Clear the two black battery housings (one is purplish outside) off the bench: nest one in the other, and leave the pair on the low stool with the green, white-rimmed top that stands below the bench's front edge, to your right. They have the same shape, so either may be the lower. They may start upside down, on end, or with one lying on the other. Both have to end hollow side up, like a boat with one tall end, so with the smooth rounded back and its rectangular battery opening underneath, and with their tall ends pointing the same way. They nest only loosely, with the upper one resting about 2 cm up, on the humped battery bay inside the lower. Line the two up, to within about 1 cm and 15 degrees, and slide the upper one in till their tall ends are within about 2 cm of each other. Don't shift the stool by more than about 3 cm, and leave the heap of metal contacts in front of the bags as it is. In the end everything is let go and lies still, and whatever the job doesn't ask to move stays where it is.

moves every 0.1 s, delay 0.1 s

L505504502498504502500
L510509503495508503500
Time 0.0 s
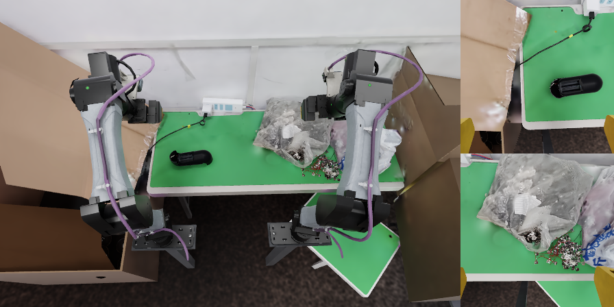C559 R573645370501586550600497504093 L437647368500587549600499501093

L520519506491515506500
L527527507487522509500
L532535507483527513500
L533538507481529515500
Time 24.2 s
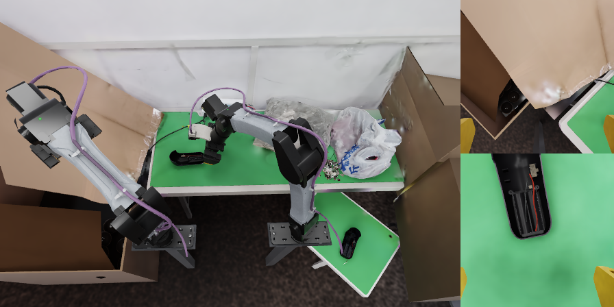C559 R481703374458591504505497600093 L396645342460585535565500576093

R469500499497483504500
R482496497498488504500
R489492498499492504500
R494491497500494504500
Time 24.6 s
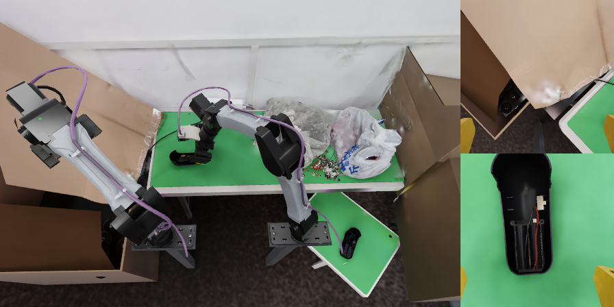C559 R472706375457590496493501600093 L396645342460585535565500576093

R494490499500495504500
R494490500501495504500
R494490500501496504500
R494491501501497503500
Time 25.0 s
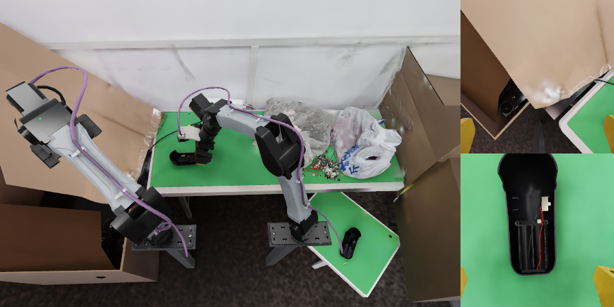C559 R472706374457590495490501600093 L396645342460585535565500576093

R496494501501498502500
R497496501
hold
hold
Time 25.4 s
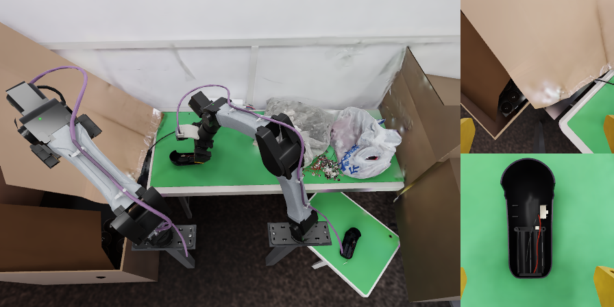C559 R471704374455589494488500599093 L396645342460585535565500576093

hold
R493506498
R486511495
R480522494
R477530496
R478531502501504501500
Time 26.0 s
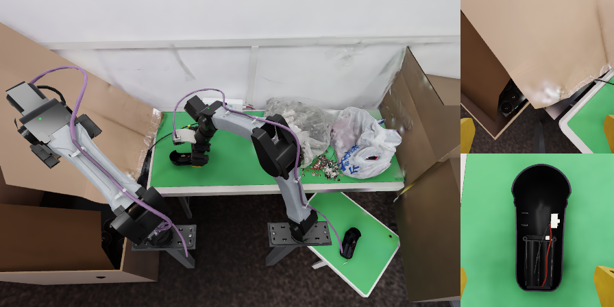C559 R467708371456589491484502599093 L396645342460585535565500576093

R480530506501505502500
R483525507502505502500
R486522507502505502500
R488517506502505501500
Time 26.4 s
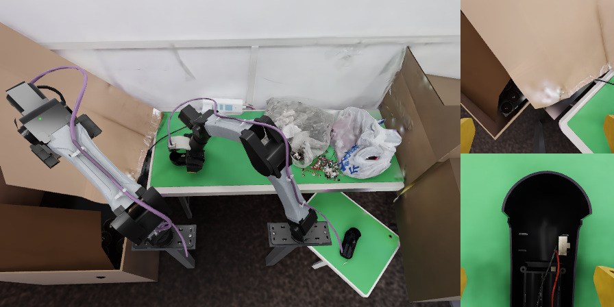C559 R462717370456589490484503599093 L396645342460585535565500576093

R491515506502505501500
R494512506502505500500
R495509507502505500500
R497507507502504500500
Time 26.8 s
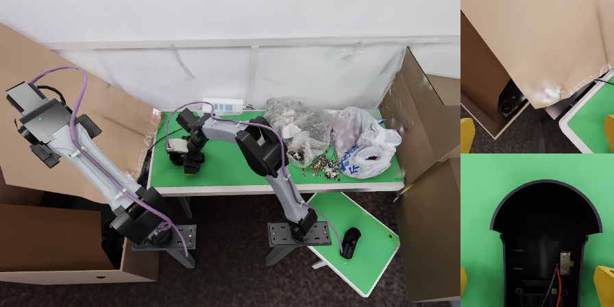C559 R459720370455589491484503599093 L396645342460585535565500576093

R498506507502504500500
R498505507502504500500
R499504507502504500500
R499504507502504500500
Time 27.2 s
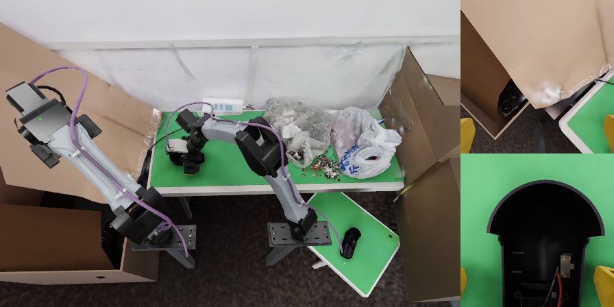C559 R459720370455589491485503599093 L396645342460585535565500576093

R500504506502504500500
R501505504501503499472
R502505502501502499472
R503505500500501498485
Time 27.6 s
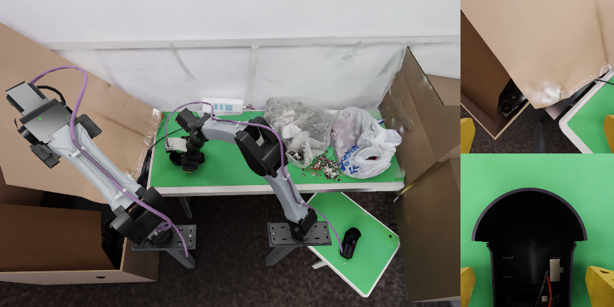C559 R458720372454588494487500599073 L396645342460585535565500576093

R504504499
R504504498
R503503497
R503502497499500499481
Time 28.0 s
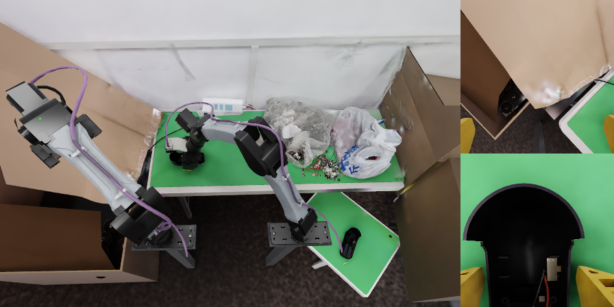C559 R458721372454589495488500599065 L396645342460585535565500576093

R502501498499500500481
R501500499500500500491
R501500499500500500491
R501500499500500500491
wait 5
R501490499
R501479499
R513464497498504500490
R525448497496508500490
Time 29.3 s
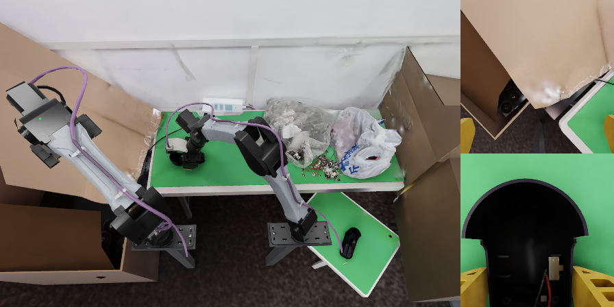C559 R459721372455589494489501599056 L396645342460585535565500576093

R548438495495514500490
R563432495495518502490
R575438496495520503490
R577447496494520503490
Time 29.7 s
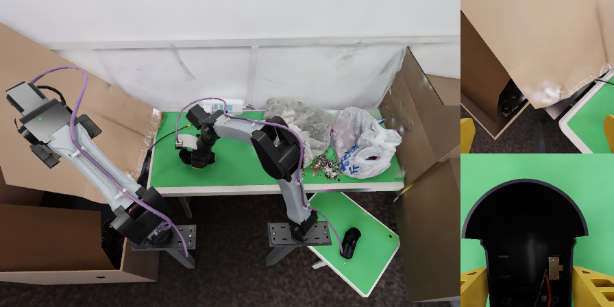C559 R473710368457590495501506600056 L396645342460585535565500576093

R576457491494519503490
R574462487493517503490
R574464484494517504490
R574465483495516505490
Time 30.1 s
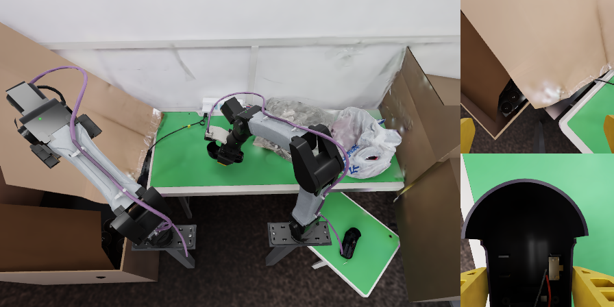C559 R499700366457590500523511597056 L396645342460585535565500576093

R575468479495516505490
R574470477496516505490
R573474473497515504490
R573476470498514504490
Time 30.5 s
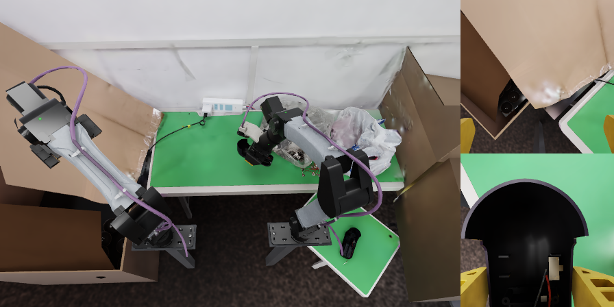C559 R526694362456590508546515587056 L396645342460585535565500576093

R572479467498514504490
R570481465499514504490
R567485462499514504490
R563487460500513505490
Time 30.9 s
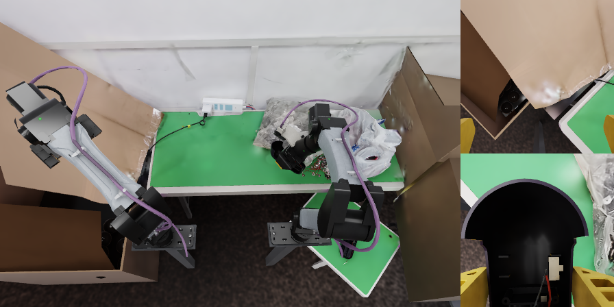C559 R553690356460590518568516571056 L396645342460585535565500576093

R558490459502513505490
R554492459503513505490
R551498459505513504490
R550502461506513504490
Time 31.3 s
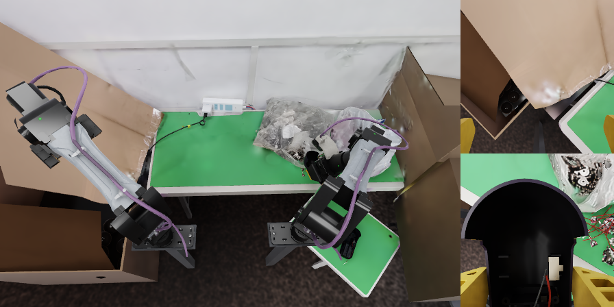C559 R578690344466590528585517549056 L396645342460585535565500576093

R547516462506514505490
R544525464507515505490
R537539468507516503490
R537547473507516499490
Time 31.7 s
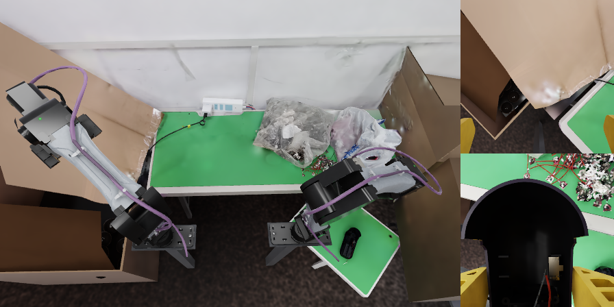C559 R596698329469587537594523525056 L396645342460585535565500576093

R533555477507517496490
R533560479506518494490
R532564480505520493490
R532566481504520492490
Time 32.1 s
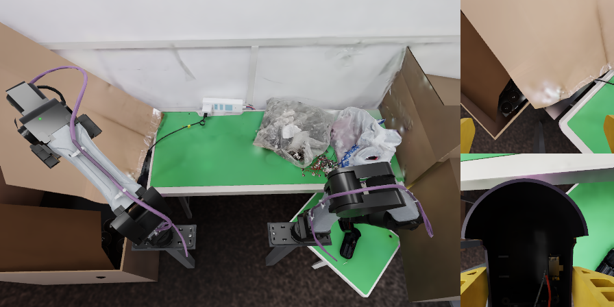C559 R602718319474586545596527503056 L396645342460585535565500576093

R533568482503522491490
R534568483501524490490
R534565485501525490490
R535562485500525489490
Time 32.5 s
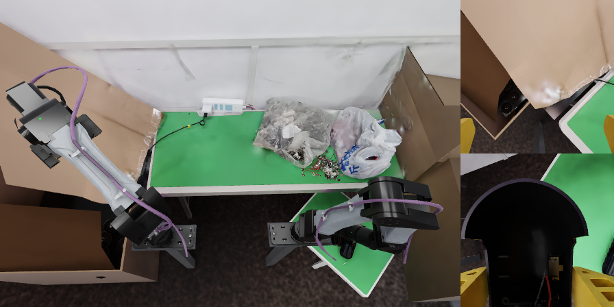C559 R605743312484586548594528482056 L396645342460585535565500576093

R534552487500523489490
R533543489500521489490
R530528493501516489490
R526519495502513491490
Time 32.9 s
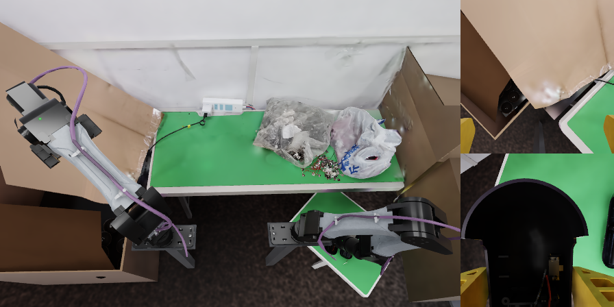C559 R609761308498588547589523461056 L396645342460585535565500576093

R522507498503509493490
R517501500504506495490
R512497501504504497490
R508496502504503498490
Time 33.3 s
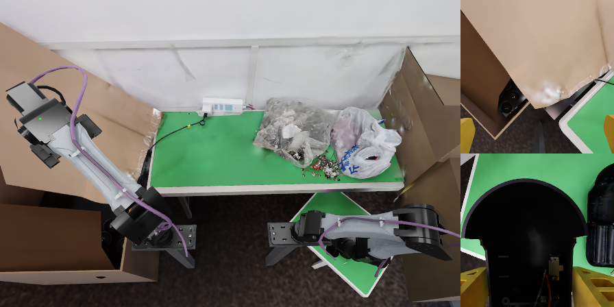C559 R613765306506589545587517454056 L396645342460585535565500576093

R505496503505502499490
R505496503505502499490
R503497503504501500490
R502498502
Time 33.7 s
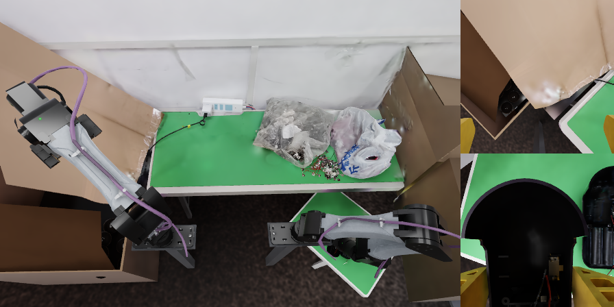C559 R614765306508588546587517453056 L396645342460585535565500576093

R501499502
hold
hold
hold
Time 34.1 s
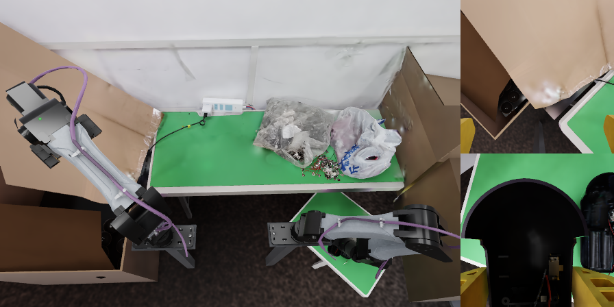C559 R615764307509587548587517453056 L396645342460585535565500576093

hold
hold
hold
hold
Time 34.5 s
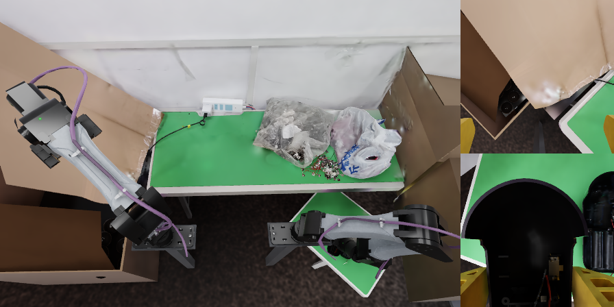C559 R614764307508587548586518453056 L396645342460585535565500576093

hold
R511503497499500499490
R521505495498500498490
R536512493497501495490
R544516491496502494490
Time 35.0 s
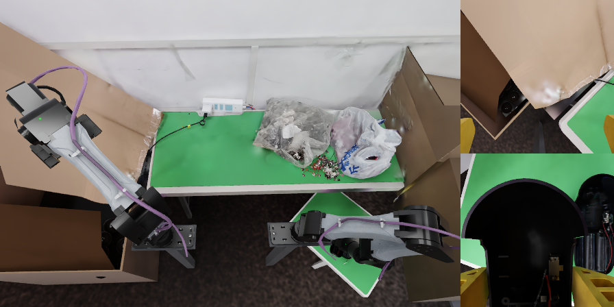C559 R619765305510587548587516453056 L396645342460585535565500576093

R541524492495502494490
R538529493493502492490
R528532494492502491490
R521533494491502490490
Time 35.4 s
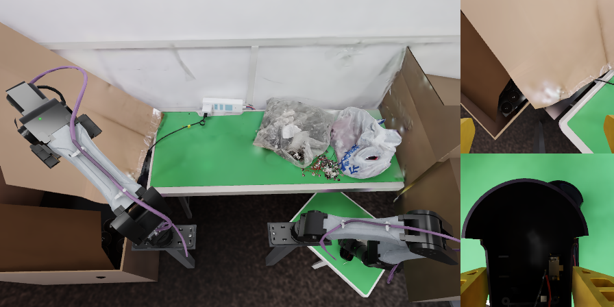C559 R630773303515588546586511450056 L396645342460585535565500576093

R518529493492502491490
R519526493493501491490
R519519493494501492490
R517515494495500493490
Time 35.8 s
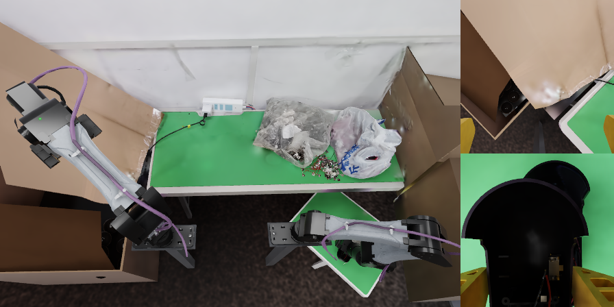C559 R631782303518588543586508449056 L396645342460585535565500576093

R513509495495500494490
R511505496495500495490
R509502496495500495490
R508502496496500496490
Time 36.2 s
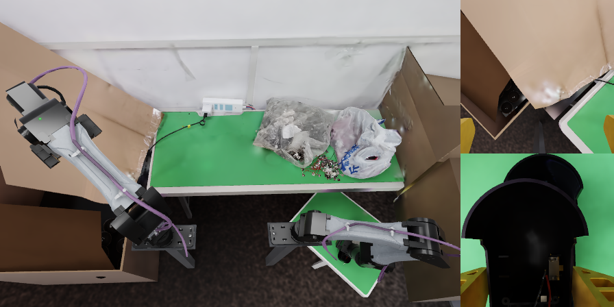C559 R633785302520588542586506449056 L396645342460585535565500576093

R508502496496500496490
R507502496496500497490
R506502497496500497490
R504501498497500498490
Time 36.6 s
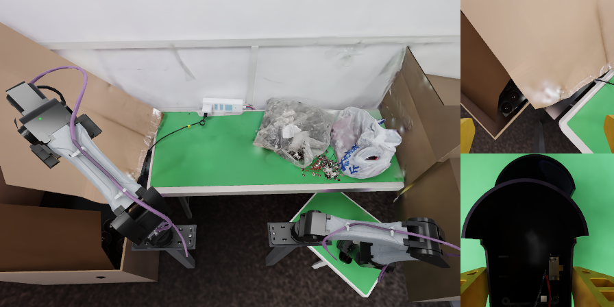C559 R634785302522589541586503449056 L396645342460585535565500576093

R502501499
hold
hold
R497500500
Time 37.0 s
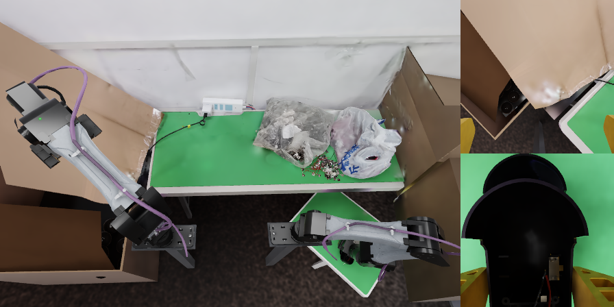C559 R635785301523589539586500448056 L396645342460585535565500576093

R497500501
R497500501
R498500501
hold
R501501504
R503501508
R504502511
R505502512
R506502509
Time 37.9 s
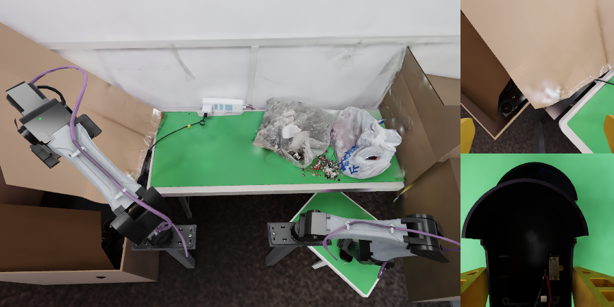C559 R635786304522589539586501449056 L396645342460585535565500576093

R508502506
R508501502
R508500500
R509500499
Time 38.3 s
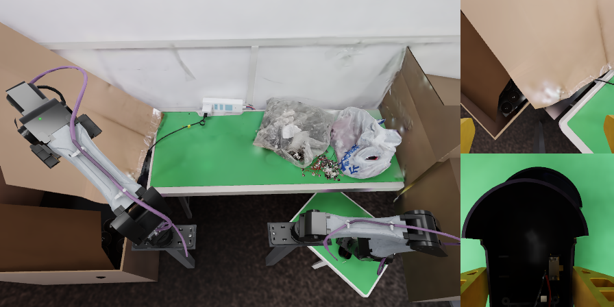C559 R635787306521590539586503449056 L396645342460585535565500576093

R509500499
R508500499
R508500499
R506499499
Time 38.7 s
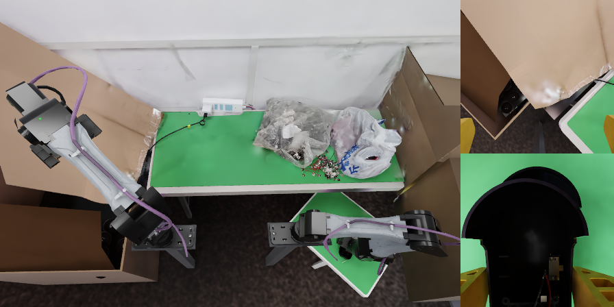C559 R636787306521590539586502448056 L396645342460585535565500576093

R504500500
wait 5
R501499501
R503498502
R504498503
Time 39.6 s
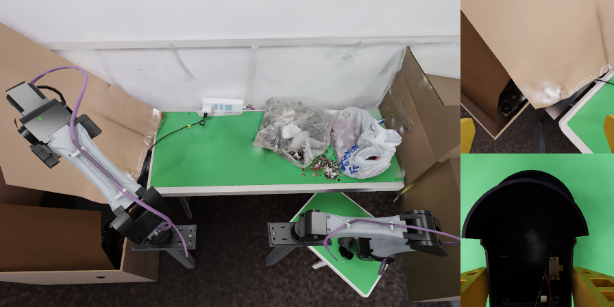C559 R637787306522589539586501448056 L396645342460585535565500576093

R504498504
R503498503
R502498501
R502498500
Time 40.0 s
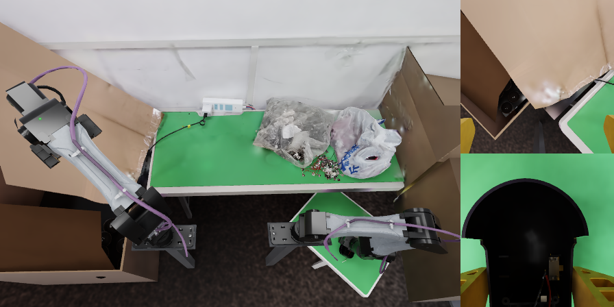C559 R638787307522589539586501449056 L396645342460585535565500576093

R502498500
R502498500
R502498500
R502498500
R502498500
R502498500
R502498500
R502498500
R502498500
R502498500
R502498500500500500521
R502498500500500500521
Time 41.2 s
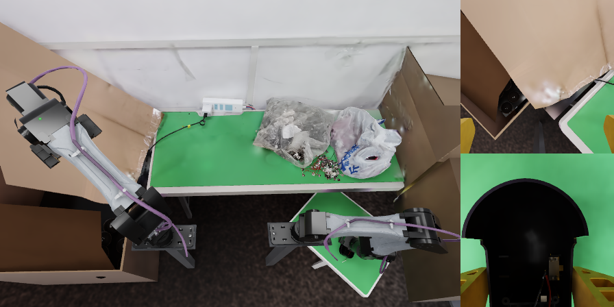C559 R638787307522589539586501448059 L396645342460585535565500576093

R502498500500500500532
R501498499500500500518
R500490498500500500509
R498482496
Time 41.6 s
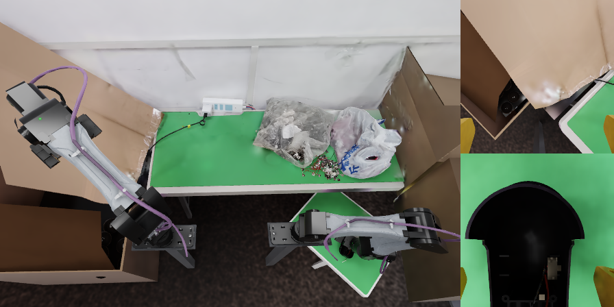C559 R638786307523589539586501448093 L396645342460585535565500576093

R493466493
R486454490501500502500
R468452492503499507500
R459454492504499510500
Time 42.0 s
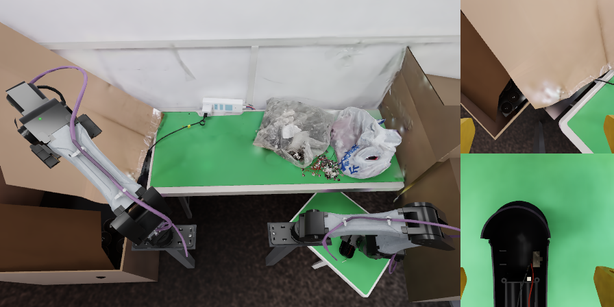C559 R640774306525589538585498448093 L396645342460585535565500576093

R450468499505498511500
R445479506506497511500
R450490509507496510500
R459495509506497507500
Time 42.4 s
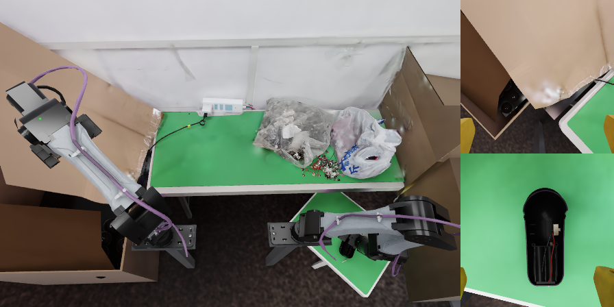C559 R629762304519590539585505447093 L396645342460585535565500576093

R476496506505498504500
R485497505505498502500
R491498504504498500500
R491499504504498500500
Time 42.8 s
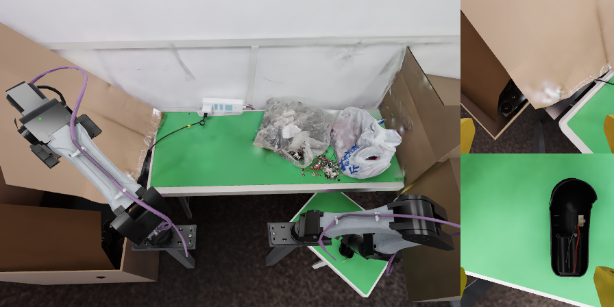C559 R624761305515590540585509448093 L396645342460585535565500576093

R491499504504498501500
R491499504504498501500
R492499504504498501500
R493499503503499501500
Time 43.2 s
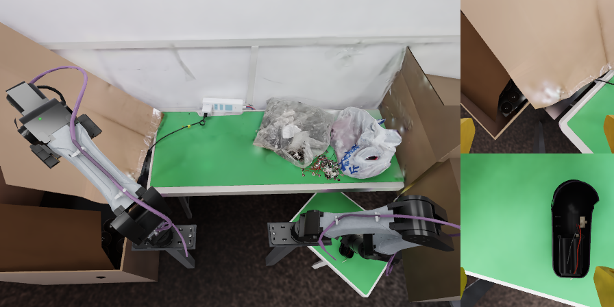C559 R623761306515590542585510449093 L396645342460585535565500576093

R495500502
R497500501
hold
hold
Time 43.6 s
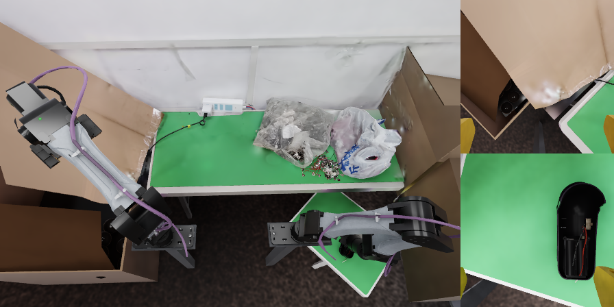C559 R622761306514589544586511450093 L396645342460585535565500576093

hold
hold
hold
hold
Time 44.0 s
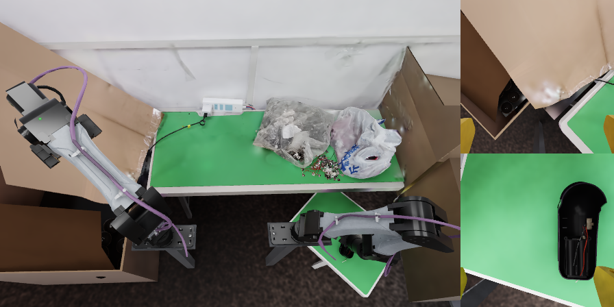C559 R622761307514589544586511450093 L396645342460585535565500576093

hold
hold
hold
hold
